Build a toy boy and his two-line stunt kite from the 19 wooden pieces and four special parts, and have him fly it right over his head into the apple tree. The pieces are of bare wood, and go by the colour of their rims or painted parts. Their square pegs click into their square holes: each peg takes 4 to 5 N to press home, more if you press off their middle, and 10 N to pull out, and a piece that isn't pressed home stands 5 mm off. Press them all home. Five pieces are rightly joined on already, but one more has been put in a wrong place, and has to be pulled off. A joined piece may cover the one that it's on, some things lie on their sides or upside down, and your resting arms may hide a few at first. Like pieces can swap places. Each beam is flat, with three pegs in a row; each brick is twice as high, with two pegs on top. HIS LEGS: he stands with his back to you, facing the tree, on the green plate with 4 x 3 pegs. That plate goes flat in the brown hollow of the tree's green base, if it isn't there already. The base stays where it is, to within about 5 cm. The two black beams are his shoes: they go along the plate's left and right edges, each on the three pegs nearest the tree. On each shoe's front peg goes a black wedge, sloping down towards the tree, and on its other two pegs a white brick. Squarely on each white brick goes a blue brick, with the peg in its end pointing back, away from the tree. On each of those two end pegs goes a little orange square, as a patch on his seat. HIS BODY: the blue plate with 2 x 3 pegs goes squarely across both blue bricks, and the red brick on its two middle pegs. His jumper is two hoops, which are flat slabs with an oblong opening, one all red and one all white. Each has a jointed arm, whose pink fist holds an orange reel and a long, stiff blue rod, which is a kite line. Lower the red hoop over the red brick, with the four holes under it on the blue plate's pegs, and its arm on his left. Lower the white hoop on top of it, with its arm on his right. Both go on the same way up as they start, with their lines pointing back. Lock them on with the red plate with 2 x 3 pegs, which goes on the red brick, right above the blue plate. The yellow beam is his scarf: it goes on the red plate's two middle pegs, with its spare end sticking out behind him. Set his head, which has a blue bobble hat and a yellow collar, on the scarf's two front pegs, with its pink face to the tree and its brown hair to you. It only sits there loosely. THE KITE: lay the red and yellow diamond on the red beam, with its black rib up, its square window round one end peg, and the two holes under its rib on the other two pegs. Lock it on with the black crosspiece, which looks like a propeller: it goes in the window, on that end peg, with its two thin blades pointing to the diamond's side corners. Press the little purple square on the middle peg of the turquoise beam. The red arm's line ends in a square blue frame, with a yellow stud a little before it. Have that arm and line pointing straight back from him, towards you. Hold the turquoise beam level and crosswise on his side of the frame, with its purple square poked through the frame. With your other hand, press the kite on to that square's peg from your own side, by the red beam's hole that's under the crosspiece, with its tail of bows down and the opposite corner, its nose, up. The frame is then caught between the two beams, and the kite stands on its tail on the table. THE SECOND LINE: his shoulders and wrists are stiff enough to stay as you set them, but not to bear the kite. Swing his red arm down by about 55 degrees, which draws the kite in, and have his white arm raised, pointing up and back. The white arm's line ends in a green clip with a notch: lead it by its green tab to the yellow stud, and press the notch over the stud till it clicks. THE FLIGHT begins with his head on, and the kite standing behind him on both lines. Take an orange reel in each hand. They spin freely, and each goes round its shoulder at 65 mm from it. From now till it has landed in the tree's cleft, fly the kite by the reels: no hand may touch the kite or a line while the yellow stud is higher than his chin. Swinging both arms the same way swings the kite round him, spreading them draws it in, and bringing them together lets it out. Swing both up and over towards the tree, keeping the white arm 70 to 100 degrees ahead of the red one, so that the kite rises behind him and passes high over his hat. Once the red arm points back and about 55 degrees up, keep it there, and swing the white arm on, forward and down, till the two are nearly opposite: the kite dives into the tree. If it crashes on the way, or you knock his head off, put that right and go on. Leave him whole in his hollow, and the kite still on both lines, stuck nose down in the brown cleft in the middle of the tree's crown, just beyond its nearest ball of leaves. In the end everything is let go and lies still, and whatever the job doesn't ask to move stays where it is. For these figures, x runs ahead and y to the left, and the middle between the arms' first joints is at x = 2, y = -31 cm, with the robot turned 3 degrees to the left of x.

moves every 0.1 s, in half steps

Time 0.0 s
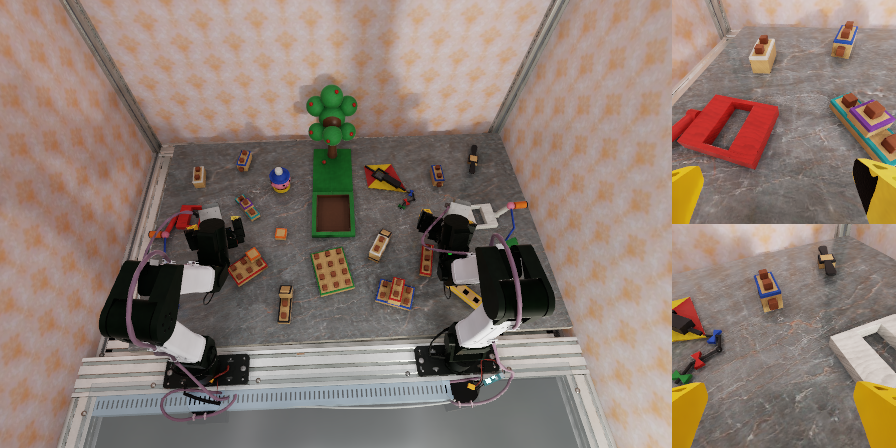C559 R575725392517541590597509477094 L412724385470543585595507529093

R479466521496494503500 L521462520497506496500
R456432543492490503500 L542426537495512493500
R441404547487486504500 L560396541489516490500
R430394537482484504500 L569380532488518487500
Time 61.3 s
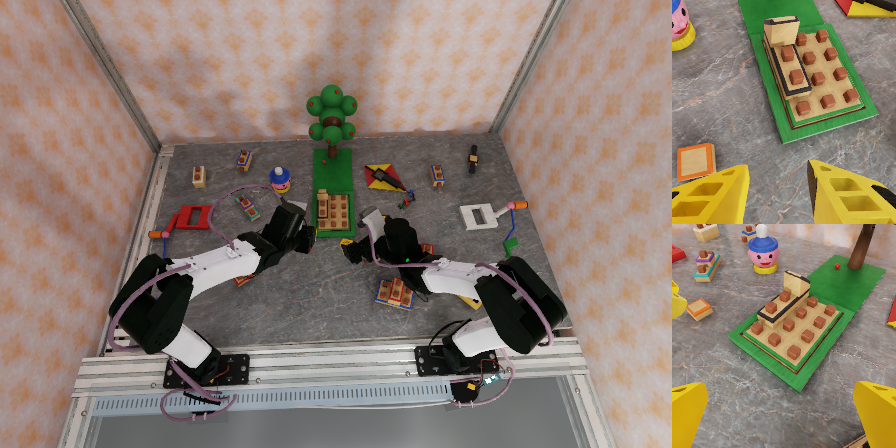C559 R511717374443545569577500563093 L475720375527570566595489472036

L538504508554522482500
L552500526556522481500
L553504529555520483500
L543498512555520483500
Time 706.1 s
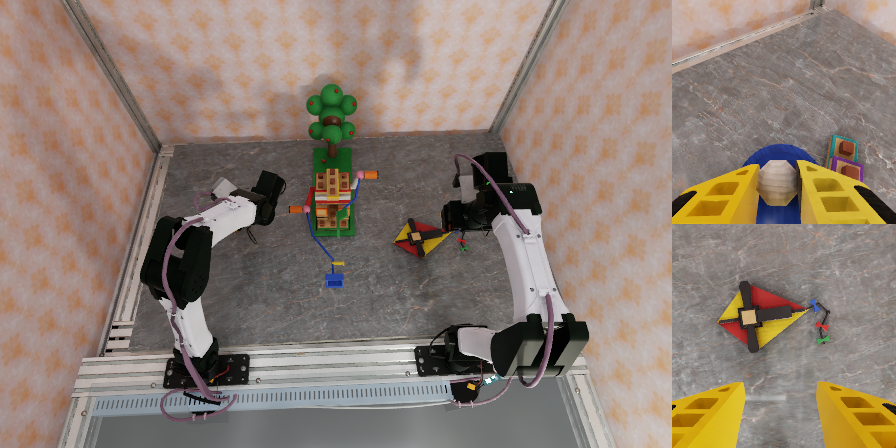C559 R570688364499592540600500504046 L421717392432557546554495584022

L476506477496494518490
L477500479496494518490
L478496478496494518490
L478496478494494517490
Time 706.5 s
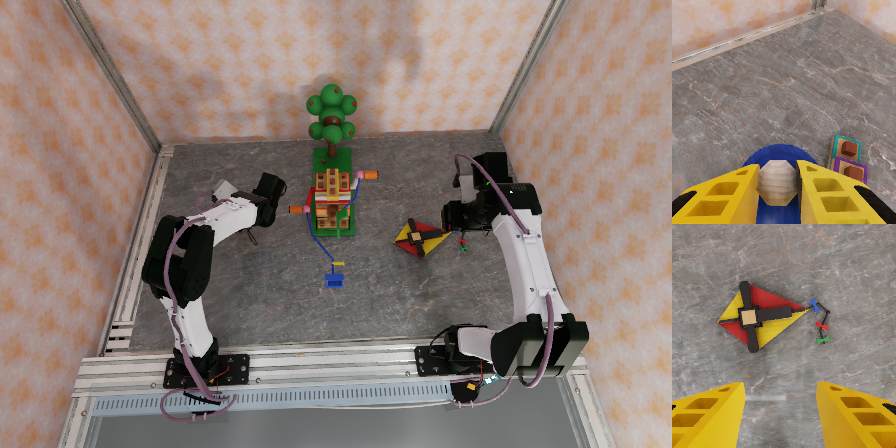C559 R570688364499592540600500504046 L421718392432556546553495585022

L478496478494496517490
L478494478494496517490
L478494478494496517490
L478494478494496517490
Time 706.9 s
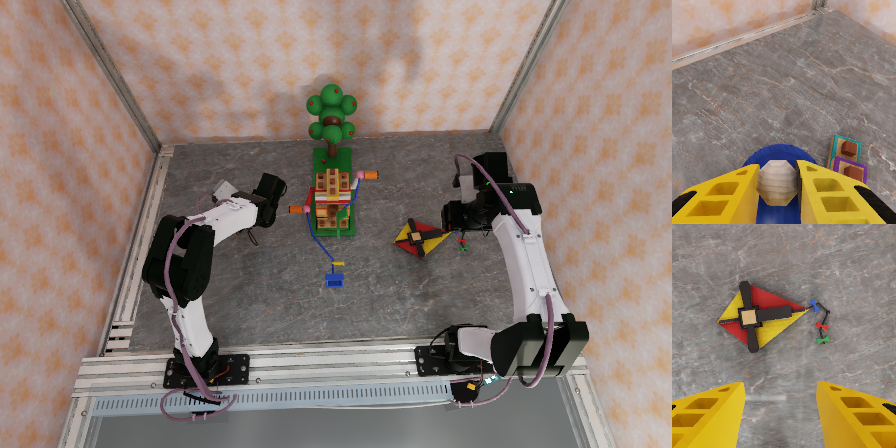C559 R570688364499592540600500504046 L421719392432556547553494585022

L476494477494496517490
L476494477492496516490
L477494475492496516490
L478492478492496516490
L478492478492496516490
L478492478492496516490
L478492478492496516490
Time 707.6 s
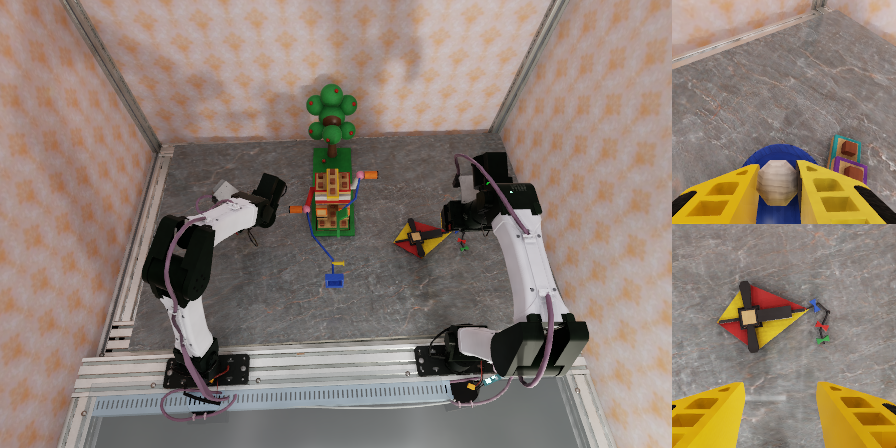C559 R570688364499592540600500504046 L421719392431556547553494585022

L478492478492496516490
L478494478492496516490
L483496480492498512490
L488498483494498508490
